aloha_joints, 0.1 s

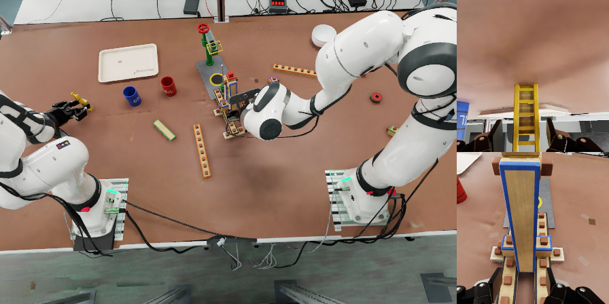R joints 33 15 29 -136 -101 144 132, 323 -51 113, 67 22 -71, 31 -95 0, 58. L joints 38 17 2 -154 -108 120 -9, 429 644 57, 78 -40 -48, 46 89 0, 57. Camera -257 11 1030, 39 -1 -92, -5 -100 -1
[0.671, 0.303, 0.039, -2.686, -1.882, 2.102, -0.162, 0.64, 0.571, 0.269, 0.512, -2.379, -1.764, 2.518, 2.303, 0.65]

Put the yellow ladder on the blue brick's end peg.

[0.664, 0.341, 0.034, -2.658, -1.885, 2.121, -0.160, 0.64, 0.571, 0.269, 0.512, -2.379, -1.764, 2.518, 2.303, 0.64]
